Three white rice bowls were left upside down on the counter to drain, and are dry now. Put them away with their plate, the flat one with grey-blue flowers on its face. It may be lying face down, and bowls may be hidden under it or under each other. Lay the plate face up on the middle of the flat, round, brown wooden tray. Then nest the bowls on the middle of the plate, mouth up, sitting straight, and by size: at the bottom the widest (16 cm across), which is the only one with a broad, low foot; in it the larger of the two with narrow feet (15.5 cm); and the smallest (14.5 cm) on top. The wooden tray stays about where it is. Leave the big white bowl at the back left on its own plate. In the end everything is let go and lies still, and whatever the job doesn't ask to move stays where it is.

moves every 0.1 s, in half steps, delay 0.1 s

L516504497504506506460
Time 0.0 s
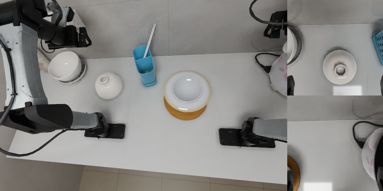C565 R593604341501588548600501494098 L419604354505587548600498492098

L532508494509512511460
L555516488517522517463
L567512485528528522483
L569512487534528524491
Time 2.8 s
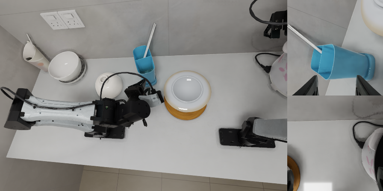C565 R593604341501588548600501494098 L482638321537535586527585454044

L527510458526514506500
L529508454528516506500
L525506458526512504500
L525508452526514506500
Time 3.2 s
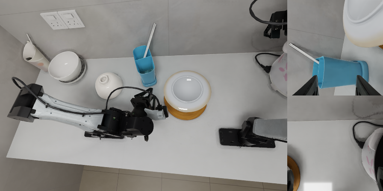C565 R593604341501588548600501494098 L487643313546528584514592463044

L526506448528516506500
L521506454524514504500
L521510450525516506500
L522508446524516504500
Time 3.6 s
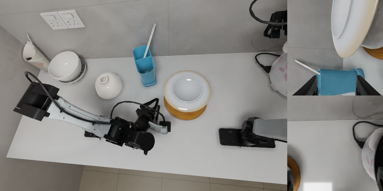C565 R593604341501588548600501494098 L491647304554521581503596473044

L521506450520514505500
L521506458520512505500
L520502467518510503500
L520506467518510503500
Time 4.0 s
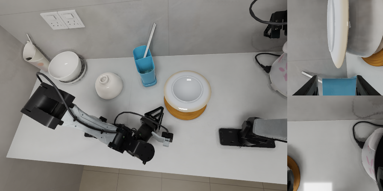C565 R593604341501588548600501494098 L495650296561516577494599484044

L514502477512508501500
L514492497506502496500
L513488511502498494500
L513492515502498494500
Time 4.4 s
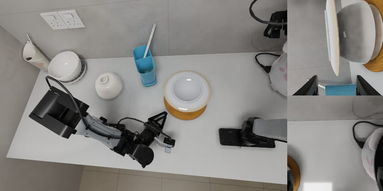C565 R593604341501588548600501494098 L498652292565513575490599491044

L513498519
L513500517
L515498515
L515498513
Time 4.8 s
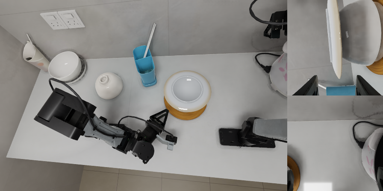C565 R593604341501588548600501494098 L500652295564512576491599492044

L513498509
L508500505
L504498504
hold
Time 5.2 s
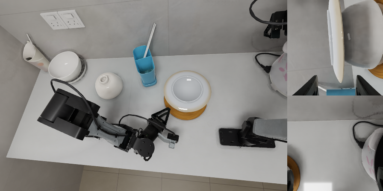C565 R593604341501588548600501494098 L501652296564512576492599492044

hold
hold
hold
hold
